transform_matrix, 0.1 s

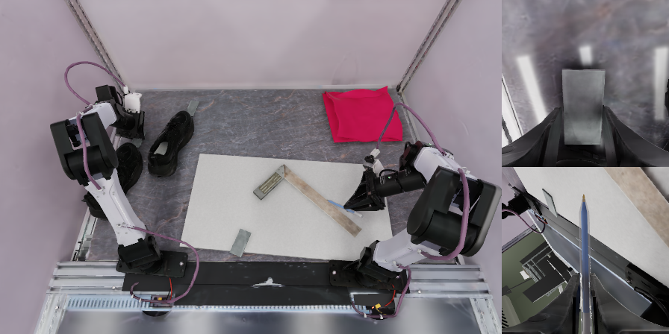R 167 -253 115, -2 77 -64, -22 -63 -75, 9. L 443 466 28, 48 0 -88, -7 -100 -4, 37. Camera -139 -13 851, 49 5 -87, 6 -100 -3
right matrix: 0.975 -0.222 -0.021 0.167 -0.126 -0.627 0.768 -0.253 -0.184 -0.746 -0.640 0.115; gripper: 0.009
left matrix: 0.875 -0.074 0.478 0.443 -0.084 -0.996 0.000 0.466 0.477 -0.040 -0.878 0.028; gripper: 0.037

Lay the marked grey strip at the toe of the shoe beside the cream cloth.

right matrix: 0.975 -0.223 -0.022 0.167 -0.126 -0.627 0.769 -0.253 -0.185 -0.746 -0.639 0.115; gripper: 0.000
left matrix: 0.852 -0.090 0.516 0.458 -0.083 -0.996 -0.037 0.467 0.518 -0.011 -0.856 0.030; gripper: 0.023
